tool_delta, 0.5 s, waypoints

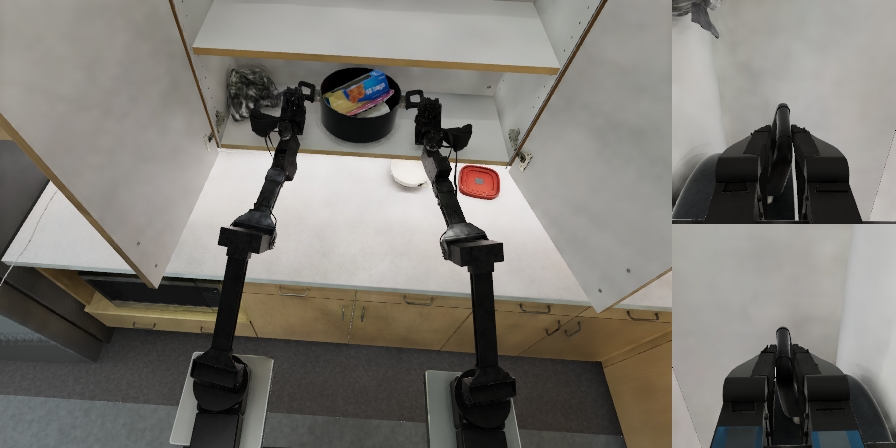R 272 743 931, 6 2 100, -1 100 -2, 12. L -93 736 956, 3 1 100, -1 -100 1, 14. Camera 1183, 2 83 55, 100 -2 0

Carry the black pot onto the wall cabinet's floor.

R502495502502499499540 L492491503499496501540
